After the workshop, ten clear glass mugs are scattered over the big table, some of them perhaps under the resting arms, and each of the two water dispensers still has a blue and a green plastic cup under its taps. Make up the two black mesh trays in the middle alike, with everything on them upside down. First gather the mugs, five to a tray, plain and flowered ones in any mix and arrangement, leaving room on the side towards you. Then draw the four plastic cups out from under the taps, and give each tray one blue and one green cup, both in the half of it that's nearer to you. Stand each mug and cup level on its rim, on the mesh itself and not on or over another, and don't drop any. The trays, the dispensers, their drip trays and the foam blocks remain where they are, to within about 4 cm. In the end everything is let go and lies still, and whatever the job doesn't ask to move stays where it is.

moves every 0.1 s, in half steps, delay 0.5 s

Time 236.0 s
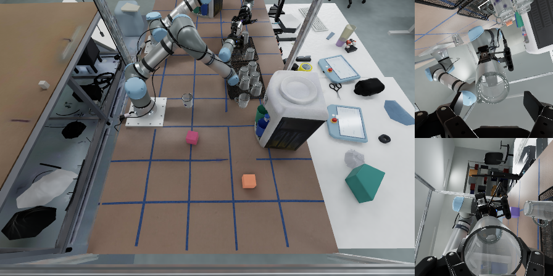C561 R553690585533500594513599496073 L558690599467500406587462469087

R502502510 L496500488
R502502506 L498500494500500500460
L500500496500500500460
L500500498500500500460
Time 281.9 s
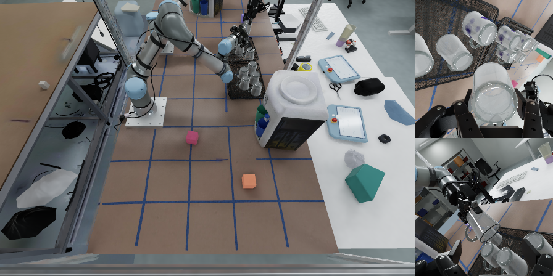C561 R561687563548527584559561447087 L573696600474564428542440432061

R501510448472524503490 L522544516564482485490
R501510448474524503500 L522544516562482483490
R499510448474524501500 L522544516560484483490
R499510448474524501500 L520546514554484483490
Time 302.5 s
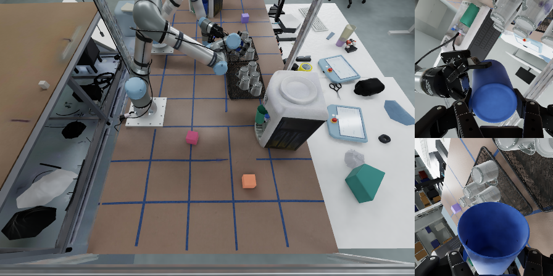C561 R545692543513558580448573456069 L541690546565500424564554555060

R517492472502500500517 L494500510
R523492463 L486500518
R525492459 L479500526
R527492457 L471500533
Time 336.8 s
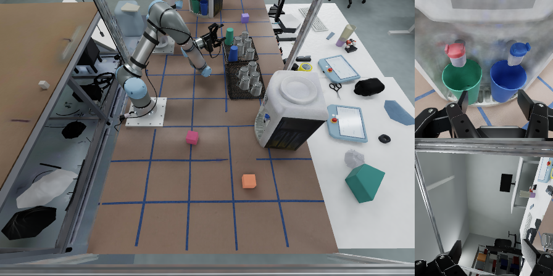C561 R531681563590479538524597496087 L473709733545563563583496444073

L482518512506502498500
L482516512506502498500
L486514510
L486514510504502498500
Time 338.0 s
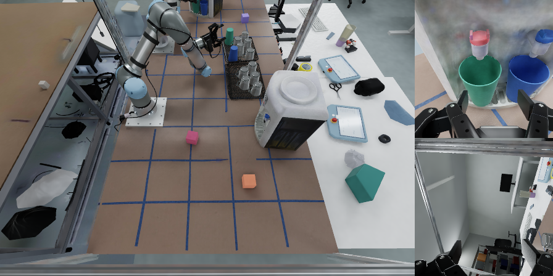C561 R531681563590479538524597496087 L466715738548557567582499443073

L494508504
L494508504
L496508504502502500500
L496508504
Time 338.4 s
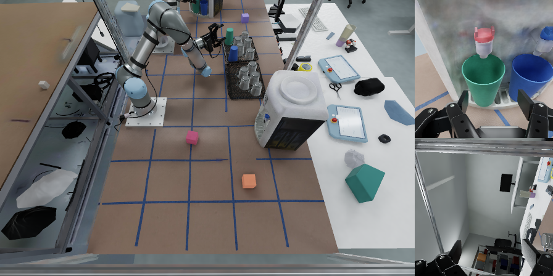C561 R531681563590479538524597496087 L465716739548556568582499442073

L496506504
L496506502
L496506502
L496506502502500498500
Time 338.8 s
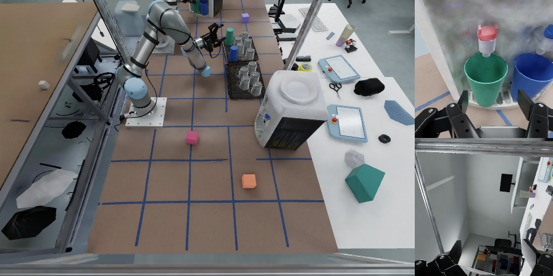C561 R531681563590479538524597496087 L464716739549555568582499442073

L496506504
L496506504
L496506504
L498506502
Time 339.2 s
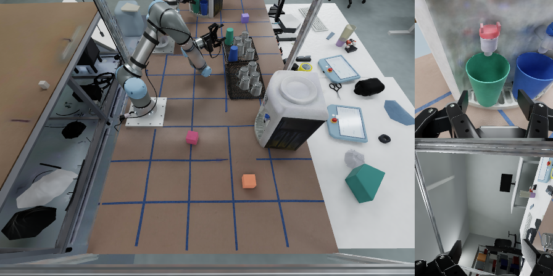C561 R531681563590479538524597496087 L463717740549554568581500442073

L500506502
L500504500
hold
hold
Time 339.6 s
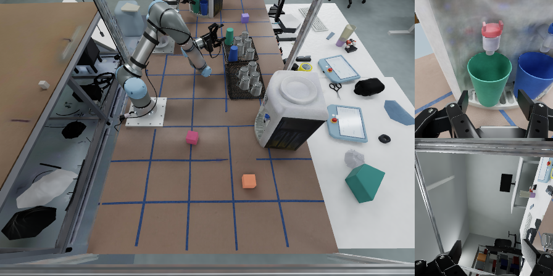C561 R531681563590479538524597496087 L462717740549553569581500442073

hold
R500500498504498504500 L504506504500500500505
R500498498508494508500 L504508508500500500505
R498498498516490516500 L510514518500500500505
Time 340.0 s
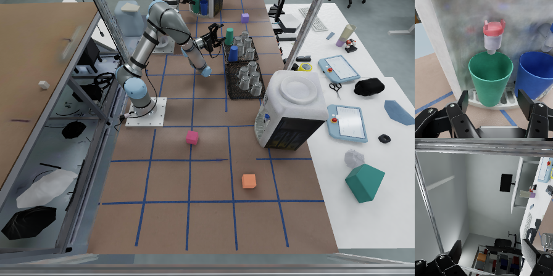C561 R531681563590479538524597496087 L462718741549553569581500442073

R498496498520484522500 L515518526500500500505
R498496498527482525500 L519522530
R498494498529480529500 L521524534
R498494496531480531500 L523524534
R498494496531480531500 L523524534
R498496496533480533500 L525524533
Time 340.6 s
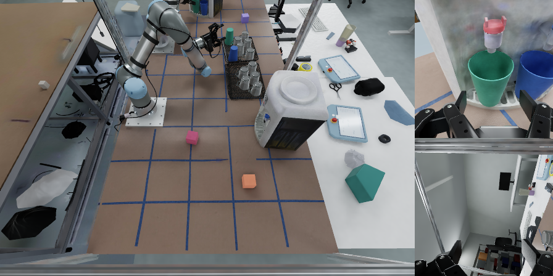C561 R531680563590481540521598499087 L462719741549553569581500442078

R498496496533480533500 L525524535
R498496496533480533500 L523522534
R498496496533480533500 L521520532
R498494498531480533500 L519518526
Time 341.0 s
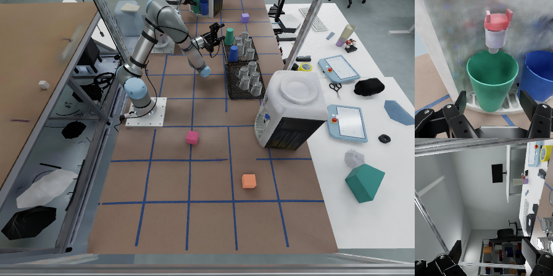C561 R530680563588486545510599512087 L465722745549553569581500442078

R498494498531480533500 L517516524
R498494498527482529500 L512512518502500500460
R498496498525486525500 L508508512502500500460
R498496496525486527500 L506504508502500500460
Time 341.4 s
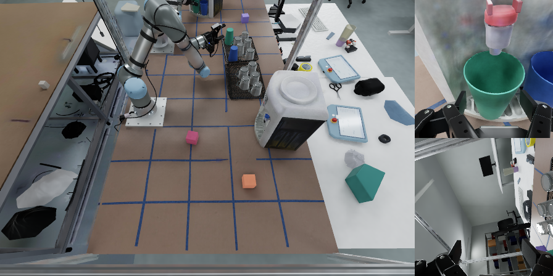C561 R530679562586491551495597526087 L467725749549553569581500442078

R498496496525484529500 L504502504
R498496496527484531500 L502500502500500500460
R498496496529482533500 L502500502500500500460
R498494498531482535500 L498492494500500500460
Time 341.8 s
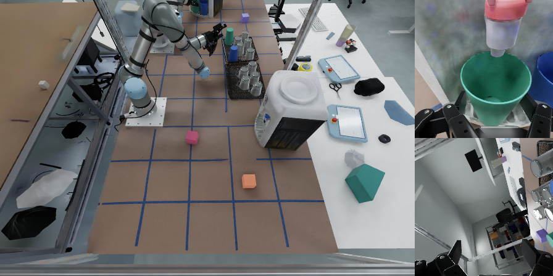C561 R530678562582496557480591536087 L469727752549553569581500442078

R498494498531482535500 L494484488
R498494498531482535500 L488482478
R496494496529482535500 L483482470
R496494496529482537500 L479486464
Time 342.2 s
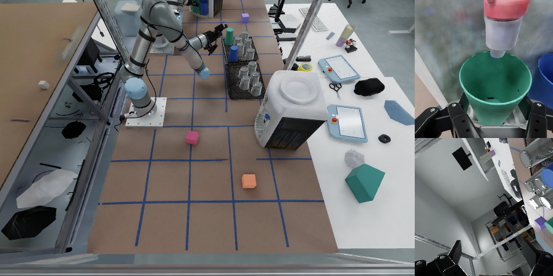C561 R530677562579499562467583544087 L470727752549553569581500442071

R496494496529482537500 L477488460
R496494496529484537500 L477490458
R498494496529484537500 L477492458
R498494496529484537500 L477492458
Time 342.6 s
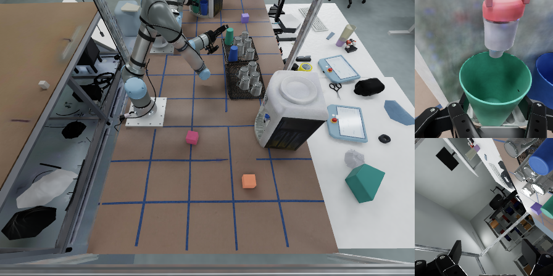C561 R530677562574502567452571551087 L469727751549553569581500442071

R498494496529484537500 L475492459
R498494496529484539500 L475490459
R498494496529482539500 L475488459
R498492496529482541500 L477484460
